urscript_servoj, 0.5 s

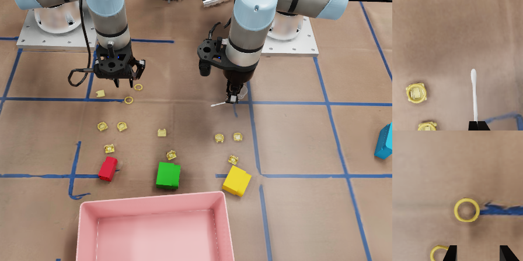R joints 109 -91 141 -140 -90 19, 281 -135 46, -1 0 -100, 1 -100 0, 36. L joints -102 -90 -128 -51 90 88, 375 159 103, 0 -1 -100, -99 17 0, 2. Camera 866 16 804, -49 6 -87, 2 100 6
servoj([1.9074, -1.5905, 2.4621, -2.4496, -1.5750, 0.3281]) # right
rq_move(152) # right
servoj([-1.7768, -1.5786, -2.2320, -0.8978, 1.5709, 1.5314]) # left
rq_move(250) # left

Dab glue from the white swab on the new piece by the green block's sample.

rq_move(151) # right
servoj([-1.5498, -1.2903, -2.5247, -0.8933, 1.5651, 1.7585]) # left
rq_move(255) # left
